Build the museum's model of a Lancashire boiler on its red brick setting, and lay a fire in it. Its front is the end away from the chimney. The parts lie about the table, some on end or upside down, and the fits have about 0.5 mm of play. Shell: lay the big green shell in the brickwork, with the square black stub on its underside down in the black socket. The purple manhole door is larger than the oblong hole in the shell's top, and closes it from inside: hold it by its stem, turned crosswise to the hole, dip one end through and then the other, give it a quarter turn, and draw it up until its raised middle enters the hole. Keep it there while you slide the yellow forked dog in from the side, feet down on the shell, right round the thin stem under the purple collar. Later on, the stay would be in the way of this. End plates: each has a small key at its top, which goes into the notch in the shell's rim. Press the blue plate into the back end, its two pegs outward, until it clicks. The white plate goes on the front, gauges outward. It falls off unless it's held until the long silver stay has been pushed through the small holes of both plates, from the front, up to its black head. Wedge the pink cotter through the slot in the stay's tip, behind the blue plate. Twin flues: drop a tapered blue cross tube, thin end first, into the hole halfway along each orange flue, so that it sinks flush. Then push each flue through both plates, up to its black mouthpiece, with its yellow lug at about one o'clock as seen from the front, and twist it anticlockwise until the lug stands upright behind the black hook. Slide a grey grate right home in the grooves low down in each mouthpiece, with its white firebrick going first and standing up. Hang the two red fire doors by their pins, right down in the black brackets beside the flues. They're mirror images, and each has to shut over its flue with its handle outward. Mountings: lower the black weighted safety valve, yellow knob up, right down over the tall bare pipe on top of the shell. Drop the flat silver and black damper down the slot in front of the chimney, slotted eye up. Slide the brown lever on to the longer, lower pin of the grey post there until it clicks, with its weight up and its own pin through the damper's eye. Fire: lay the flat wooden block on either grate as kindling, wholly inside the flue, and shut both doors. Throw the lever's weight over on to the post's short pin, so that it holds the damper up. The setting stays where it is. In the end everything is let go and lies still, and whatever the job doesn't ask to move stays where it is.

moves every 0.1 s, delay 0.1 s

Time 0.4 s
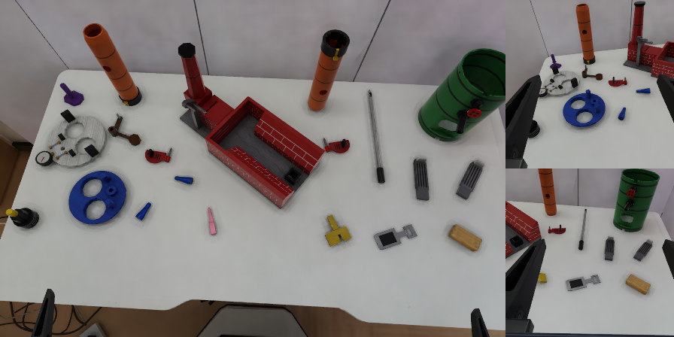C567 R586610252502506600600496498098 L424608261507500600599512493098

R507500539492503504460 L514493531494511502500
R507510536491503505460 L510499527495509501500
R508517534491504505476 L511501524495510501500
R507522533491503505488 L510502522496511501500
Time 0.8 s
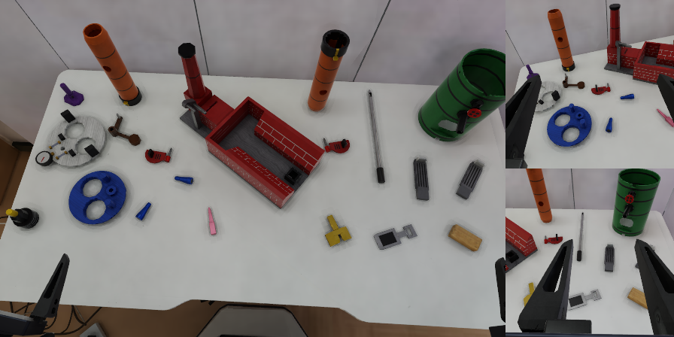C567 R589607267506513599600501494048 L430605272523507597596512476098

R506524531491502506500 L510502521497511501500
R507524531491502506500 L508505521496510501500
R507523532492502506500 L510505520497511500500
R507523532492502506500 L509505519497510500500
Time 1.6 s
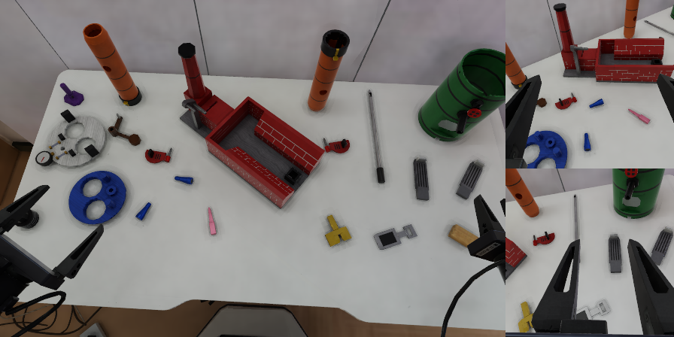C567 R596622291509531595598516485041 L441608286555515582582508444098

R510520532495503508500 L510504517498512499500
R509520531495503507500 L510505517499511499500
R510519531497504507500 L508504514499509499500
R511520531497505508500 L507503510499507500500
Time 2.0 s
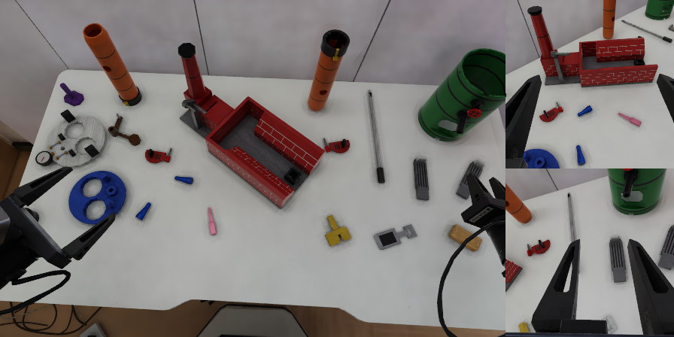C567 R600628303510537592595525480041 L445609292567516572573504431098

R511521530497505508500 L506502508500506500500
R512521530498505509500 L506502508500507499500
R513521531498506509500 L505502508500507499500
R513521530498506508500 L505502509500506500500
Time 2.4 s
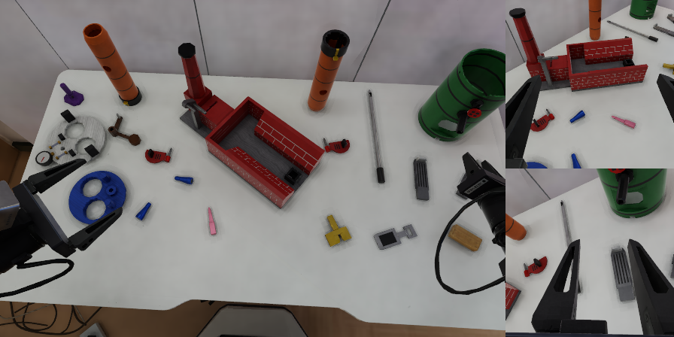C567 R605635315512540591589536472041 L447611295574515565566502424098

R513520529499506508500 L505501509500506500500
R513521527499506508500 L505501507500506500500
R511519524499505507500 L504502506500505500500
R507514518499503505500 L504501505500504500500
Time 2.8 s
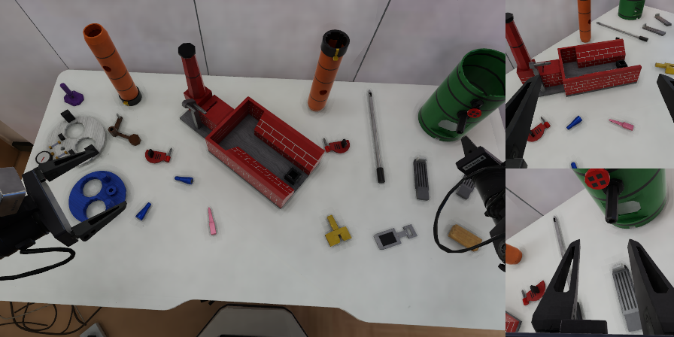C567 R610641325515542590583544466041 L449611297579515559560501420098

R505511515499502504500 L504501505501503500500
R503510513499501503500 L504501504501503499500
R502509511 L503501504500503499500
R501508509499501502500 L503501503500503500500
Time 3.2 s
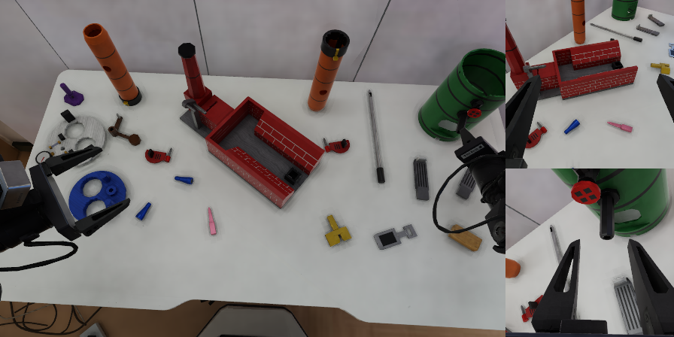C567 R613645331516542589579549463041 L450612299582514556556500417098

R501507507 L502500503
R500507507 L502500502501502500500
R500507506 L502500502
R500507506499501502500 L502500502500502500500
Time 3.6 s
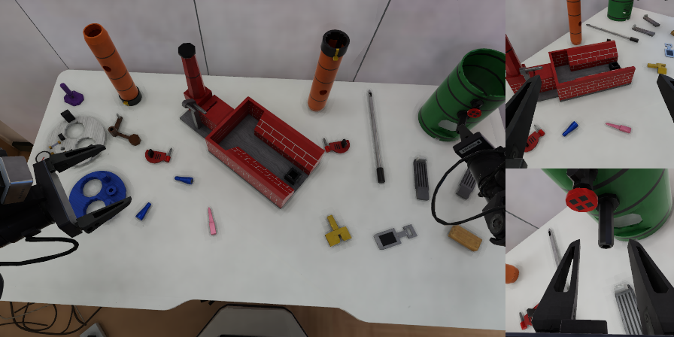C567 R614647335516543589578550462041 L451612300584514553554499416098

R500506505 L502500502
R499504503 L502500501
R499503501
R499503500
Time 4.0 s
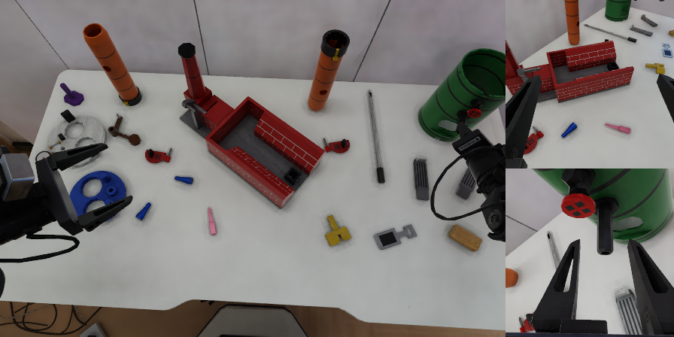C567 R615648336516543589577551461041 L452612300584514552552499415098

R498503500
R498503500
R498503500
R499502500
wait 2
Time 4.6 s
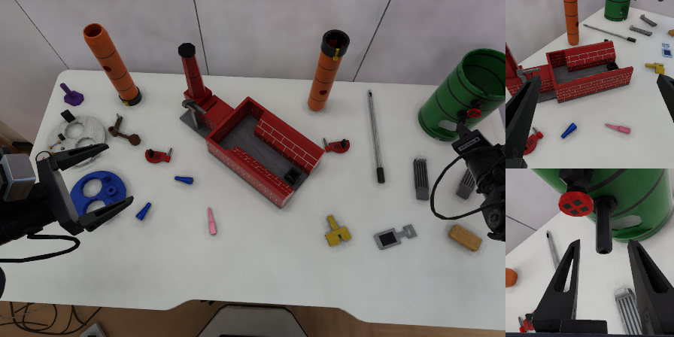C567 R615649336516544588577551461041 L452612300585514551552499415098

hold
R501505510
R503511520
R503513521
R502511518
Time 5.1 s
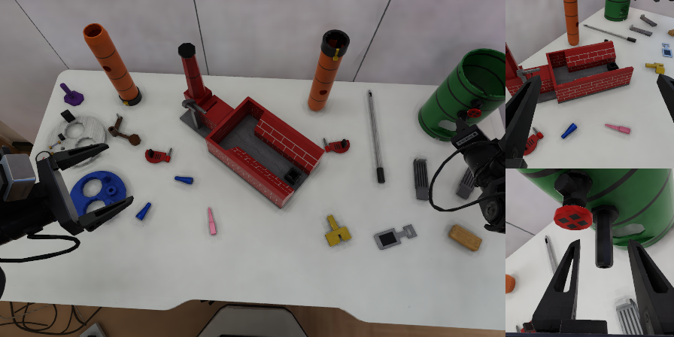C567 R616651341517544588577551461041 L452612300585514551552499415098

R500504510
R499501504
R499499501500499499460
R499499501500500499460
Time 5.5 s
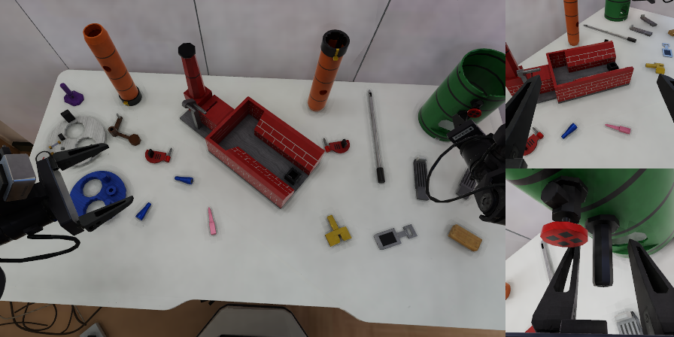C567 R617653344517544588576551460033 L452612300585514551552499415098

R499500500500500500475
R499501499500500500486
R500501499500500499486
R500500500500500499486
R499487499
R498474498
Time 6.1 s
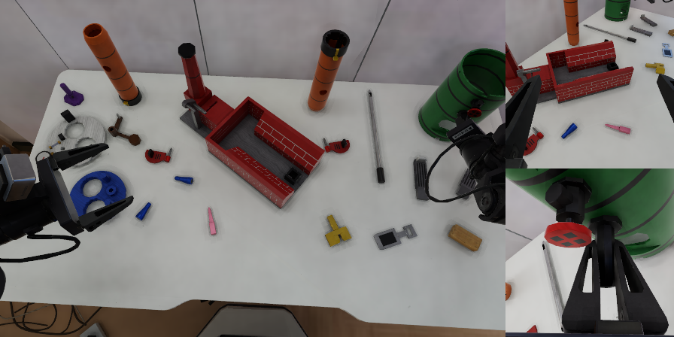C567 R616653344517544588577551460015 L452612300585514551552499415098

R488472488500499500490
R479472483502499500490
R479473486503498499490
R477474486504497499490
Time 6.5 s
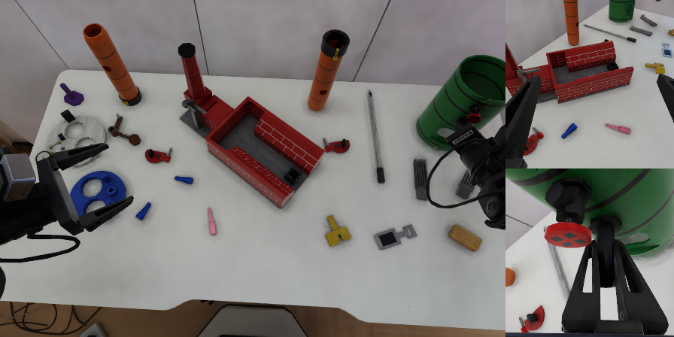C567 R611649338516550585576548457015 L452612300585514551552499415098

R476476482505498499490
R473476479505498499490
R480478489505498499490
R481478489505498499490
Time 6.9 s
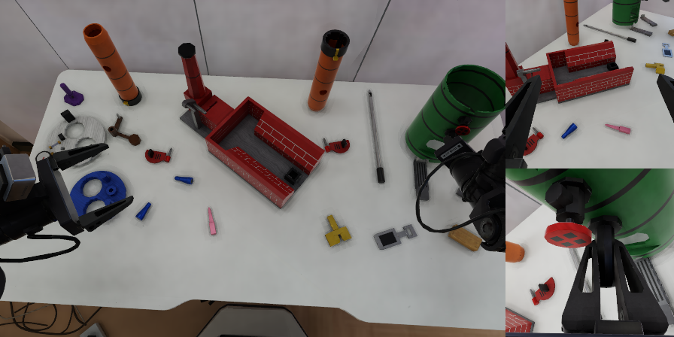C567 R602646329514552584578547458015 L452612300585514551552499415098

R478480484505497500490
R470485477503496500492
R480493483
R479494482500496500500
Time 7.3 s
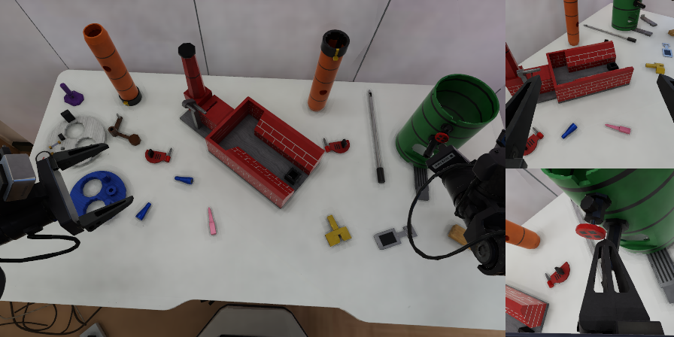C567 R594641323513548587579548462000 L452612300585514551552499415098

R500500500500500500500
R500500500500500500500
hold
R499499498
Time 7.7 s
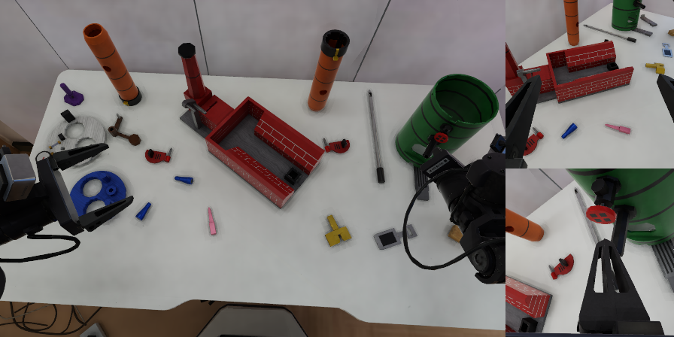C567 R592641321512549587580547462000 L452612300585514551552499415098

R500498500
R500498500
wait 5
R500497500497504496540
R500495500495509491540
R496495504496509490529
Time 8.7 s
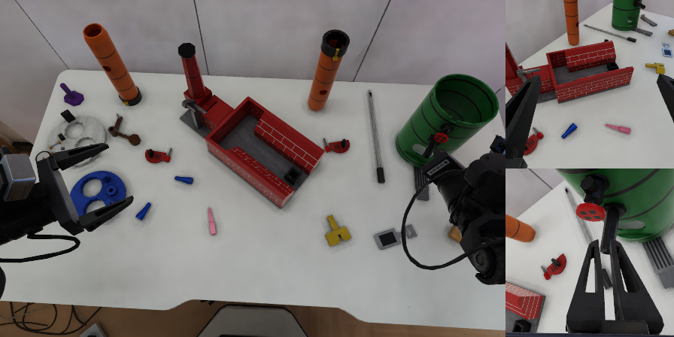C567 R593641320519551584579542456021 L452612300585514551552499415098

R495500505495508490509
R497506504496505493500
R497509504498503496500
R499510503499503497500
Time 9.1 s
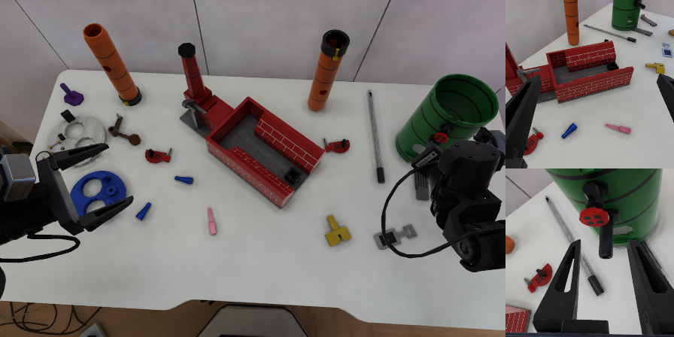C567 R592640321533552579579531447040 L452612300585514551552499415098

R498508504499502497500
R499508505499502497500
R499508505499502498500
R499506504
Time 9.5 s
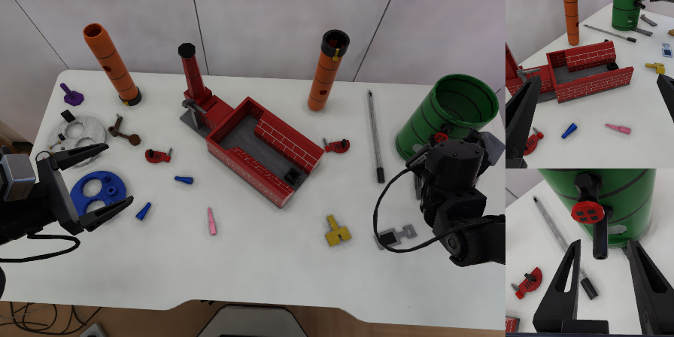C567 R593644322539553575578525442040 L452612300585514551552499415098

R498502502
R499500502
R499500502
R499500502
hold
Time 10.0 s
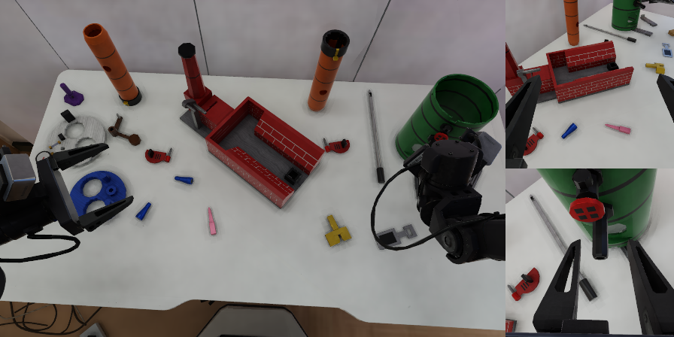C567 R593645322540553575578524442040 L452612300585514551552499415098

hold
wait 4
R503504506500500499500
R506508511
R506509510
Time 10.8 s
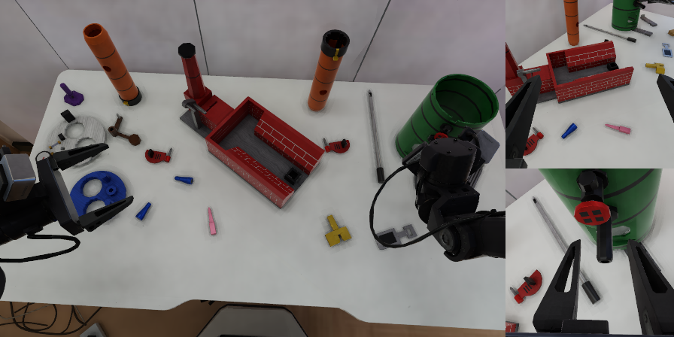C567 R593646324540552576578525442040 L452612300585514551552499415098

R507508508
R506505508
R506505507
R505505507
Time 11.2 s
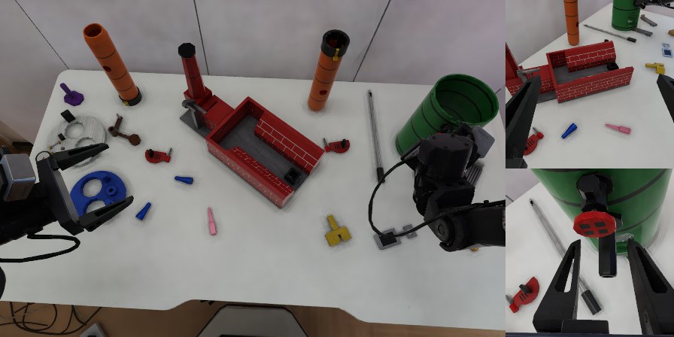C567 R594649327540552575578525442040 L452612300585514551552499415098

R504504504
R504503504
R505503505
R505504506
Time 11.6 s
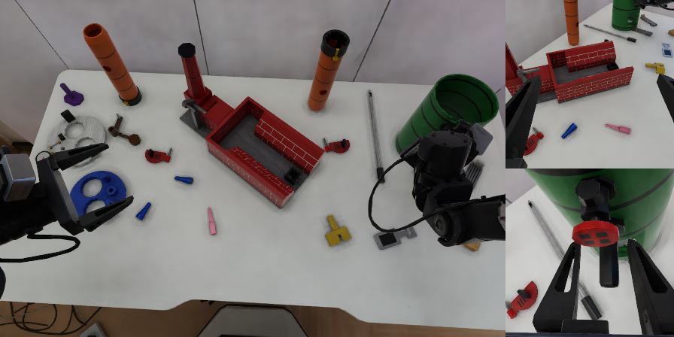C567 R595650329540552576578525442040 L452612300585514551552499415098

R504503503
R503502501500500499461
R503500500500500499461
R503501500499500499476
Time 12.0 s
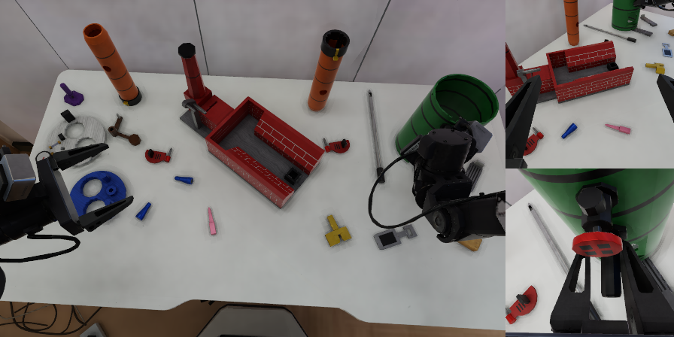C567 R596651331540552576578525442025 L452612300585514551552499415098

R502500500499500500486
R502500499499500500486
R502500499499500500486
hold
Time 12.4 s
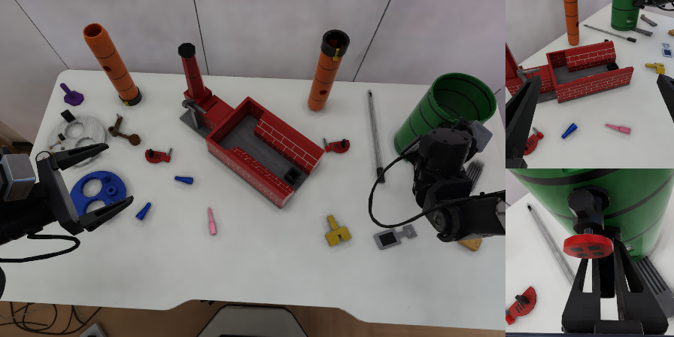C567 R596651331540552576578525442015 L452612300585514551552499415098

hold
hold
hold
hold
hold
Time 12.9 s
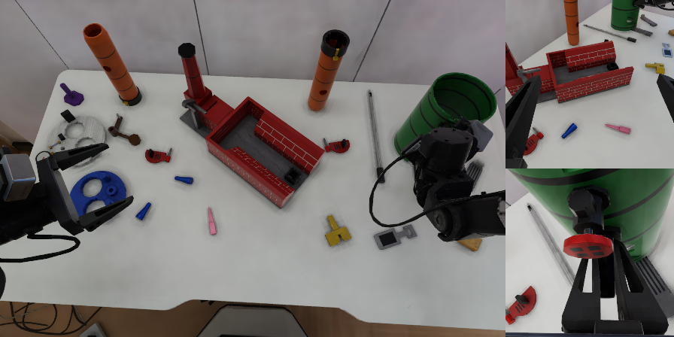C567 R596651331540552576578525442015 L452612300585514551552499415098

R500488499
R500475499
R492464494502498500490
R482457492506496501490
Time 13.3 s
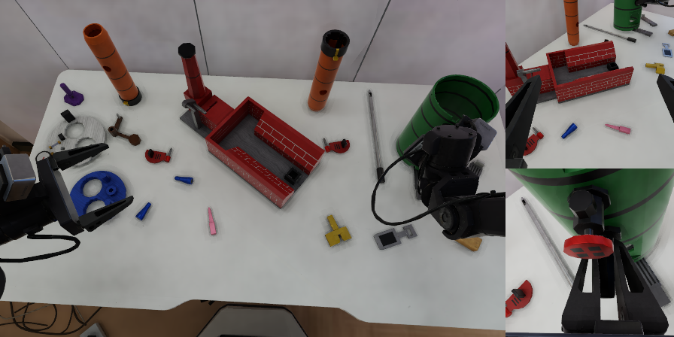C567 R596649329540556573578521441015 L452612300585514551552499415098

R473461488509494502490
R467472484509493502490
R467483481507493502490
R467486480507492503490
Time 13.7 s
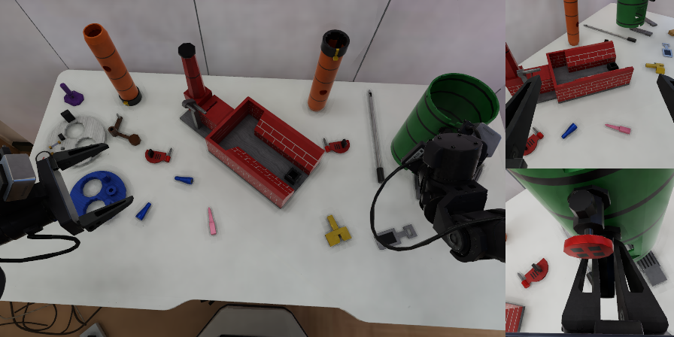C567 R589641322535555576581522446015 L452612300585514551552499415098

R467484481508491503490
R467484481508491504490
R466484481508491504490
R465484481508490504490
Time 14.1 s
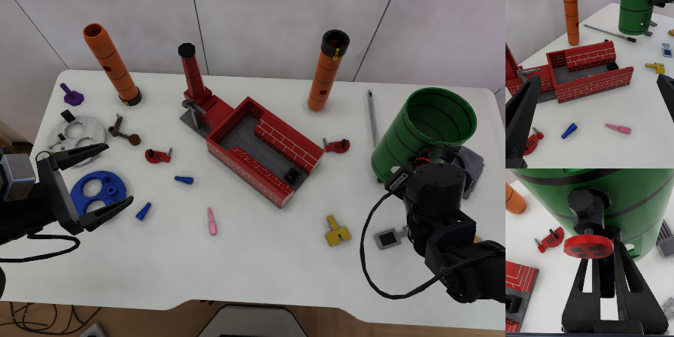C567 R577640312524554581587524457015 L452612300585514551552499415098

R465483481508490504490
R465483481507490504490
R464483481507489504490
R464482482508489505490
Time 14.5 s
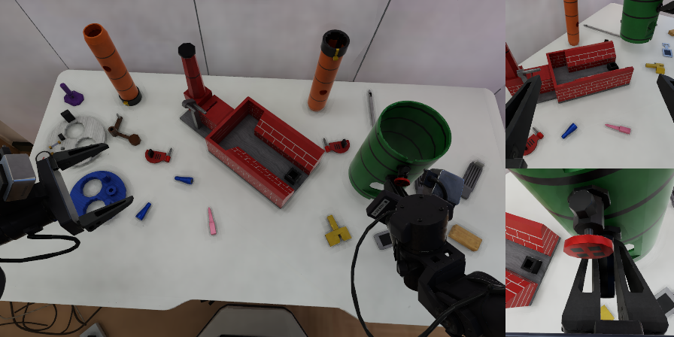C567 R565639303512553584592527470015 L452612300585514551552499415098

R464482482507489505490
R464482481507488505490
R463482481506488506490
R463483480506488506490
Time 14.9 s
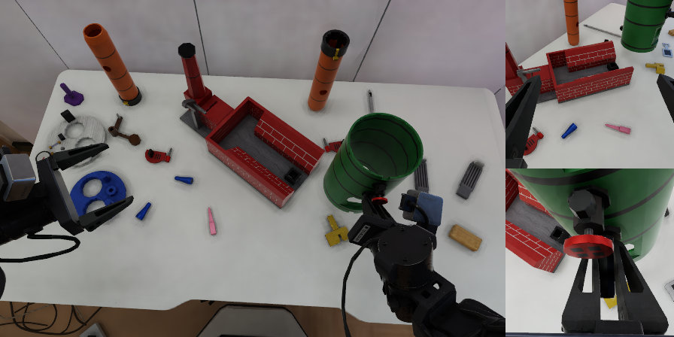C567 R552637295498550586595529485015 L452612300585514551552499415098

R463482480506488505490
R463482480505488506490
R463482480505488506490
R463483480505488506490
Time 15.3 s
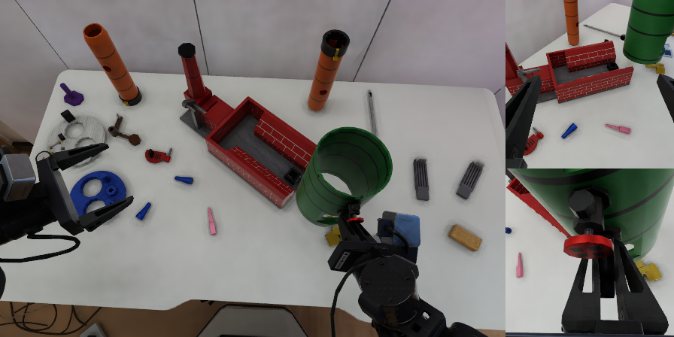C567 R540635286483549586595531501015 L452612300585514551552499415098

R462483480505488506490
R461485480504488506490
R460485480504488507490
R462487481504489507490
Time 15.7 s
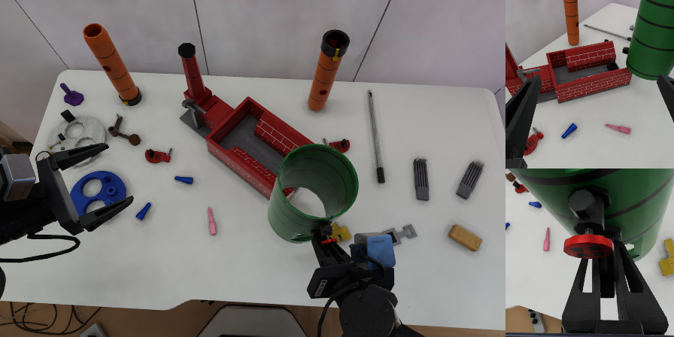C567 R528634278469547582593532517015 L452612300585514551552499415098

R463493482503490505490
R463498483503490504490
R470509488502492501490
R479516493501495499490
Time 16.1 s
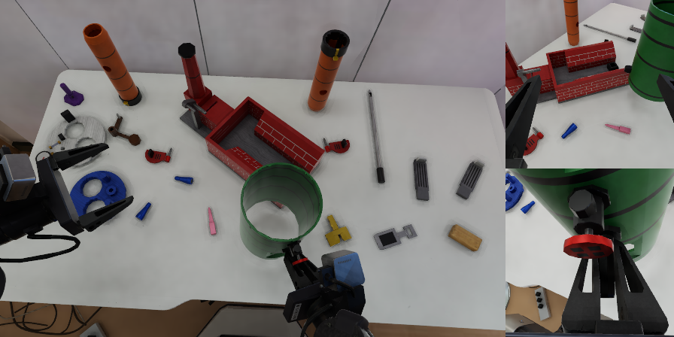C567 R516636272459547578590531529015 L452612300585514551552499415098

R486516497502497499490
R490505498502498502490
R492502499502499503490
R492502500502499504490
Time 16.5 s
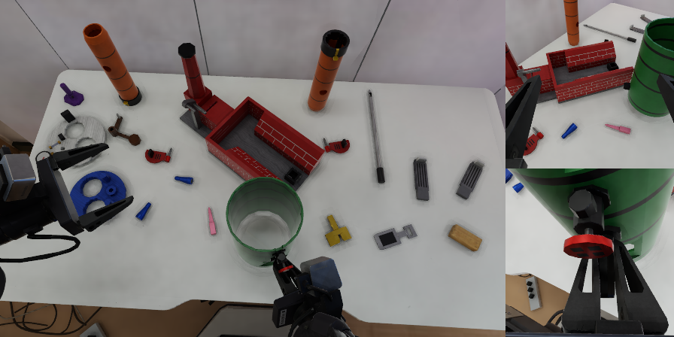C567 R513644270458550576591526532015 L452612300585514551552499415098

R492504500502499503490
R493503500502499503490
R492499500502499504490
R492498500502499504490
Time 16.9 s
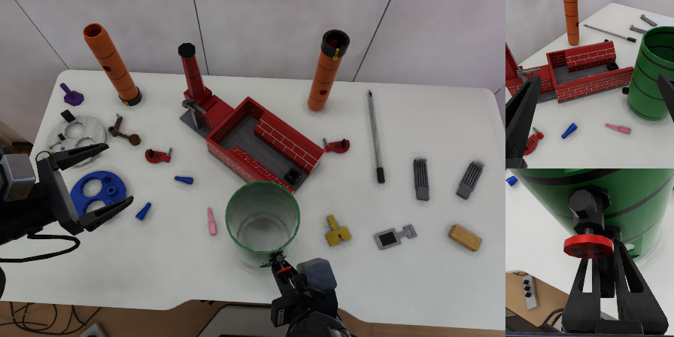C567 R513649270459551576591525533015 L452612300585514551552499415098

R492498500502499504490
R492498500502499504490
R492497500502499504490
R492495500502499504490
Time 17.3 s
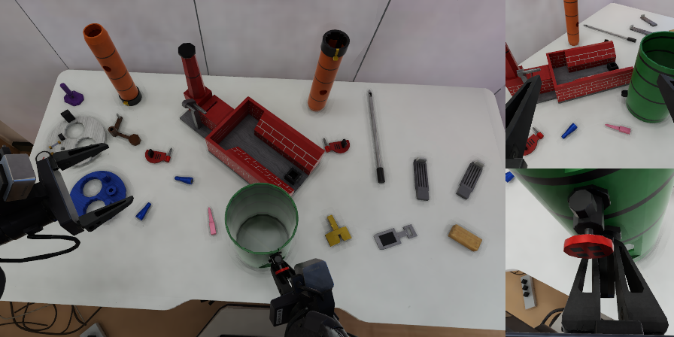C567 R513651270459551576591524533015 L452612300585514551552499415098

R493494499502500504490
R494494499502500504490
R494493499502499504490
R495493499501499504490
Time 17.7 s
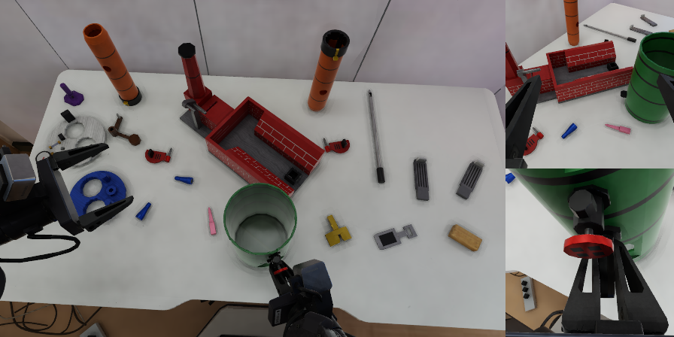C567 R512651270459550576591524534015 L452612300585514551552499415098

R495493499501499503490
R495493500501500503490
R496494500501500503490
R497495501
